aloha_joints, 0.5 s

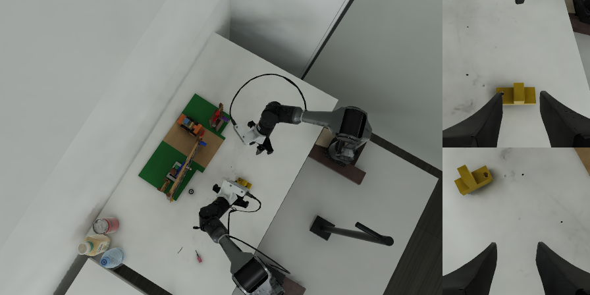R joints 13 99 -62 31 58 -62, 290 -135 86, -4 40 -92, 84 -49 -25, 40. L joints -20 110 -62 -61 60 101, 270 26 73, -19 -71 -68, -96 0 27, 38. Camera 291 131 1440, 8 -14 -99, -86 -50 0
[-0.353, 1.912, -1.077, -1.058, 1.050, 1.767, 0.43, 0.235, 1.734, -1.088, 0.540, 1.006, -1.086, 0.45]

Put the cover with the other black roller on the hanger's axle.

[-0.357, 1.915, -1.071, -1.058, 1.041, 1.772, 0.43, 0.213, 1.783, -1.151, 0.400, 0.918, -0.916, 0.45]
